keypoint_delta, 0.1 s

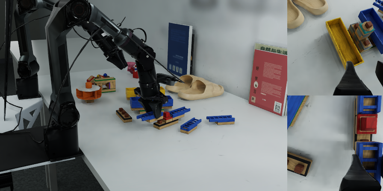R 41 394 1036, 19 97 17, 67 -1 -74, 31. L -81 294 1332, 64 74 -19, -23 -5 -97, 38. Camera 451, 0 30 95, 100 -1 0

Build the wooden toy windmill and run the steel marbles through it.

R503499500523499477482500523 L500500500501501504499500495
